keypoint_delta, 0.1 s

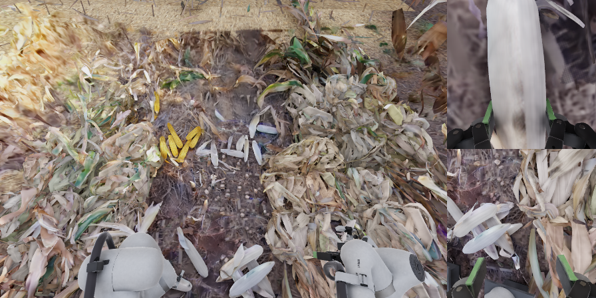R 417 961 180, -36 90 26, 93 36 4, 90. L -307 1337 129, 4 99 -15, -30 -13 -94, 64. Camera 1547, 0 79 61, 100 0 0

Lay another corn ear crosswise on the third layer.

R500500500 L500490500513505537489495462
